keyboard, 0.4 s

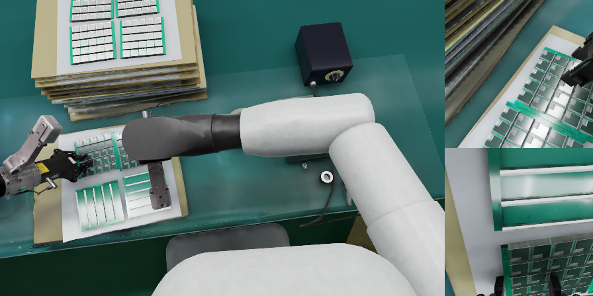R -188 788 272, -24 93 29, -95 -17 -25, 43. L -344 790 228, 44 78 45, 71 1 -71, 17. Camera 815, 0 95 31, 100 0 0

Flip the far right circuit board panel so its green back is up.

R> a2 r6 k1 j2 x1 L> f1
